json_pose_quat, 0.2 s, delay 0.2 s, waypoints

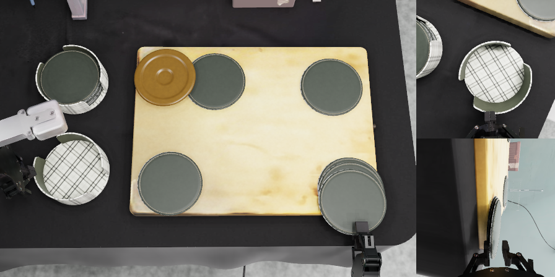R 263 -417 40, 96 3 -27, 27 2 96, 19. L 342 108 49, 11 -24 -96, -90 -43 0, 0. Camera 157 -201 873, 29 3 -96, 3 -100 -2
{"right": {"position": [0.263, -0.417, 0.040], "rotation": [0.424, 0.552, 0.573, 0.432], "gripper": 0.019}, "left": {"position": [0.342, 0.108, 0.049], "rotation": [0.071, 0.840, -0.527, 0.112], "gripper": 0.000}}

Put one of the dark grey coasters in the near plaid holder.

{"right": {"position": [0.271, -0.413, 0.058], "rotation": [0.419, 0.549, 0.574, 0.439], "gripper": 0.000}, "left": {"position": [0.340, 0.108, 0.043], "rotation": [0.068, 0.837, -0.532, 0.110]}}
